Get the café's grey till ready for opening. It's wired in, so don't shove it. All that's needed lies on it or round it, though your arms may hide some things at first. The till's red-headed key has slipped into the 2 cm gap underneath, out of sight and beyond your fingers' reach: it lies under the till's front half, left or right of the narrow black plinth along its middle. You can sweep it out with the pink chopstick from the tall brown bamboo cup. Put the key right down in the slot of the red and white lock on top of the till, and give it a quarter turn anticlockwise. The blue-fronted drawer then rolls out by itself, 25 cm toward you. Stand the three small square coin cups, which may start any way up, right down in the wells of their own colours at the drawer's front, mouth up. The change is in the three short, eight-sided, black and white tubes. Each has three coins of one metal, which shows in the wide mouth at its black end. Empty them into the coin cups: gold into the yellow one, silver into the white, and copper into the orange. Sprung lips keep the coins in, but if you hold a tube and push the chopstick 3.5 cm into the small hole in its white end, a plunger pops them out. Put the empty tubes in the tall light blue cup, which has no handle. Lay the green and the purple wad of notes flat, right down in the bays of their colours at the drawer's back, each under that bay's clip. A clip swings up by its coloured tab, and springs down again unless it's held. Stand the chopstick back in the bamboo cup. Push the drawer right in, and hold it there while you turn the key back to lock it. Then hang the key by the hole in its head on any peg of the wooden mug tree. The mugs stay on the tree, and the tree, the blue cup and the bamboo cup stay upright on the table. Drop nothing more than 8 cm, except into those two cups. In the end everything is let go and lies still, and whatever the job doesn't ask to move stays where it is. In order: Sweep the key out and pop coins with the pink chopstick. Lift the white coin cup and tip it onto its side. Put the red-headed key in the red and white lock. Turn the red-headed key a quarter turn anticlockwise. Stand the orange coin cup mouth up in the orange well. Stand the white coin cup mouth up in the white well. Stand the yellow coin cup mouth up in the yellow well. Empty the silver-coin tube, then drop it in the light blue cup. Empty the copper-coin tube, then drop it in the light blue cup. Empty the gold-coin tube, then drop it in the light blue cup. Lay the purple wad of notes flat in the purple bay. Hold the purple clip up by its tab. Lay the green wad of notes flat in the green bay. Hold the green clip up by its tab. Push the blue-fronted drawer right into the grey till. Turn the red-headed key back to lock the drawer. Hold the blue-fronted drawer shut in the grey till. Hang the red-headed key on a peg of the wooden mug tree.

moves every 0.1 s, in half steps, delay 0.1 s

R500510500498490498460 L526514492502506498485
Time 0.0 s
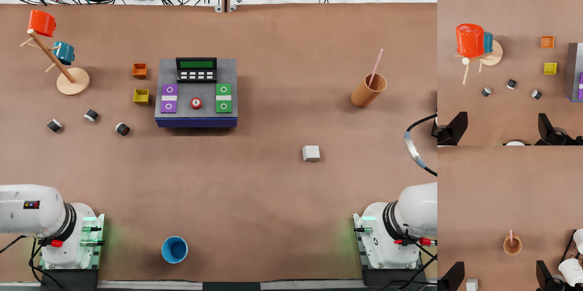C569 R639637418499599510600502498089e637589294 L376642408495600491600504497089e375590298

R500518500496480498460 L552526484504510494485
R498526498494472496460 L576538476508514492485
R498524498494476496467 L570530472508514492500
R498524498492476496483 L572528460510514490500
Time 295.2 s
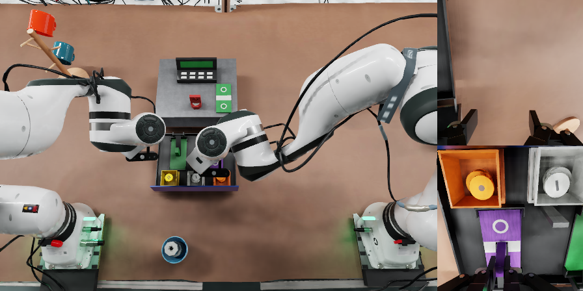C569 R495743339500596529400500500013e595613318 L426733353463586535407466485069e390588277

L502502498
L502502498
hold
hold
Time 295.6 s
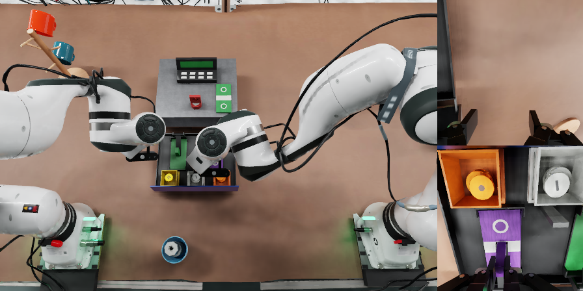C569 R495743339500596529400500500013e595613318 L426733352463586534407466485069e390588277

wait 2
R500500502500500500525
R500500502500500500525
R500500502500500500525
R504502502500500498515
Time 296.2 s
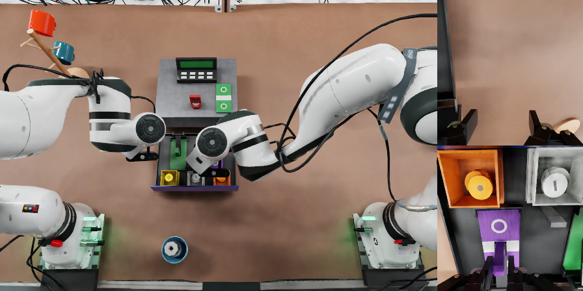C569 R494743339499596529400499500028e595613318 L426733352463586534407466485069e390588277

R508506502
R508508502
R508508502
R508508502
R506508500
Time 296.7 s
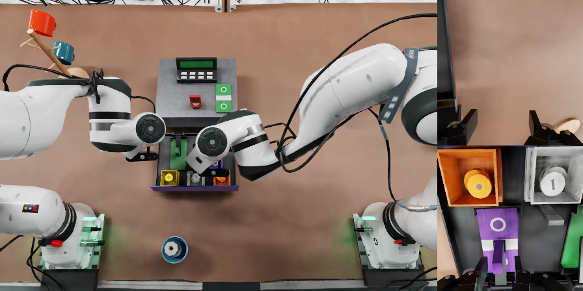C569 R494742339499596530400499500037e595613318 L426733352463586534407466485069e390588277

R504506498
R502506496
R500506496
R500476496
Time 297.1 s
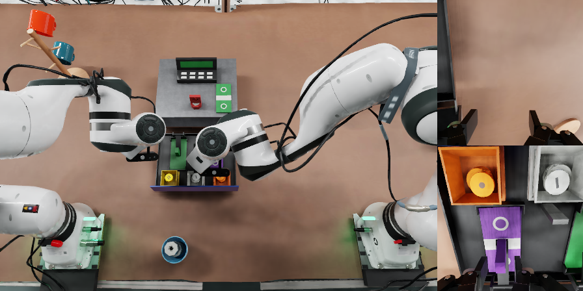C569 R495742339500595530400500500037e595612318 L426733352463586534407466485069e390588277

R498444496
R498440498
R506426520496500498500
R512418540492500498500
R516412556490500498500
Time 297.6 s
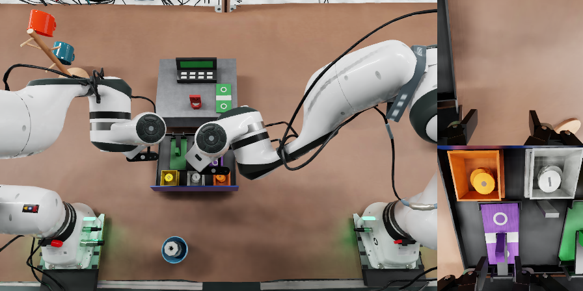C569 R494736340500596529400500500037e598610317 L427733352463587534407466485069e390588278

R512430546492500500500
R512442552492500500500 L528504488496502492469
R514452556490500500500 L556506476492506484469
R516454566488500500500 L580508466490510476471
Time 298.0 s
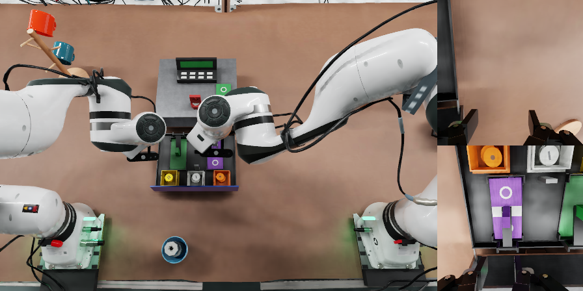C569 R497728349500597526400500500037e603607318 L428734352465588533406468486059e390588278

R512460556490500500500 L568506468492508480487
R512466562488500500537 L570506466492508480500
R510474564488500500537 L576506462490510478500
R510478570486500500536 L584508460488510476500
